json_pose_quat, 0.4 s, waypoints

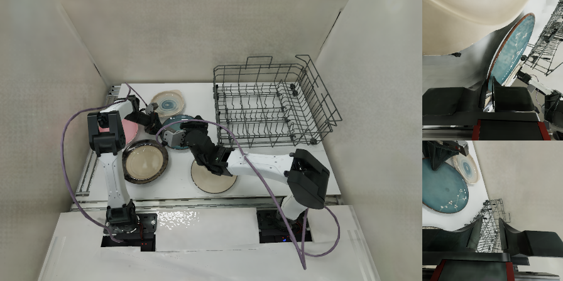R 330 40 237, 91 36 -21, 31 -25 92, 41. L 424 213 21, 4 -74 -67, 6 -66 75, 11. Camera -116 0 857, 51 -3 -86, -3 -100 1
{"right": {"position": [0.330, 0.040, 0.237], "rotation": [0.259, 0.543, 0.557, 0.572], "gripper": 0.041}, "left": {"position": [0.424, 0.213, 0.021], "rotation": [0.409, 0.912, 0.039, 0.007], "gripper": 0.011}}

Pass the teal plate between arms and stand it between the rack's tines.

{"right": {"gripper": 0.040}, "left": {"position": [0.419, 0.217, 0.059], "rotation": [0.464, 0.885, 0.035, 0.005], "gripper": 0.000}}
